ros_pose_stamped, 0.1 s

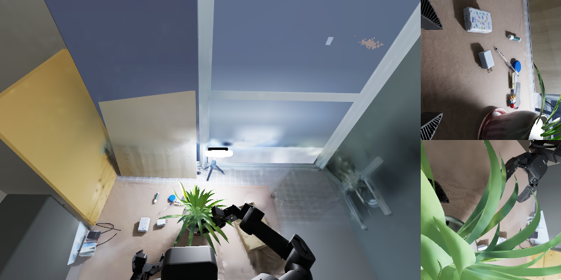R 373 -8 154, -19 79 -58, 97 23 0, 28. L 266 231 94, 81 -10 -57, -14 -99 -3, 108. Camera -44 -51 1292, 70 0 -72, 2 -100 3
right_pose: {position: {x: 0.3729, y: -0.0085, z: 0.1545}, orientation: {x: -0.549, y: -0.698, z: -0.285, w: 0.360}}
right_gripper: {position: 0.0283}
left_pose: {position: {x: 0.2659, y: 0.2311, z: 0.0937}, orientation: {x: 0.883, y: -0.070, z: 0.463, w: 0.022}}
left_gripper: {position: 0.1080}

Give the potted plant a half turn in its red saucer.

right_pose: {position: {x: 0.3728, y: -0.0085, z: 0.1539}, orientation: {x: -0.550, y: -0.697, z: -0.284, w: 0.362}}
right_gripper: {position: 0.0000}
